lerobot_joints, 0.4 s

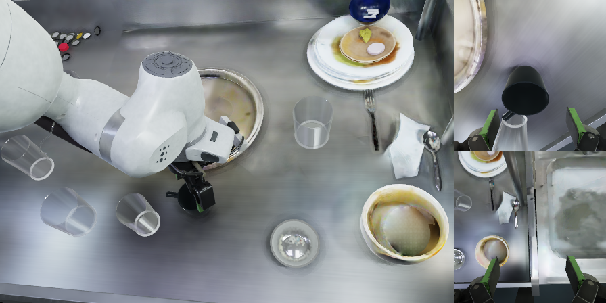R joints -3 -64 -7 -160 -3 125 -7, 346 -361 404, 49 0 -87, 1 -100 0, 87. L joints 5 -2 -19 -158 15 152 23, 362 230 71, -2 13 -99, -77 -63 -7, 87. Camera 0 -1 721, 57 21 -79, 13 -98 -17
{"right_j1.pos": -3.4, "right_j2.pos": -63.8, "right_j3.pos": -7.0, "right_j4.pos": -160.1, "right_j5.pos": -3.0, "right_j6.pos": 124.8, "right_j7.pos": -6.7, "right_grip.pos": 100, "left_j1.pos": 4.7, "left_j2.pos": -1.6, "left_j3.pos": -18.8, "left_j4.pos": -158.3, "left_j5.pos": 15.1, "left_j6.pos": 152.3, "left_j7.pos": 23.5, "left_grip.pos": 100}

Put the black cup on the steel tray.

{"right_j1.pos": -3.4, "right_j2.pos": -63.8, "right_j3.pos": -7.0, "right_j4.pos": -160.1, "right_j5.pos": -3.0, "right_j6.pos": 124.8, "right_j7.pos": -6.7, "right_grip.pos": 100, "left_j1.pos": 5.2, "left_j2.pos": 4.3, "left_j3.pos": -17.0, "left_j4.pos": -156.1, "left_j5.pos": 24.0, "left_j6.pos": 154.5, "left_j7.pos": 16.3, "left_grip.pos": 100}
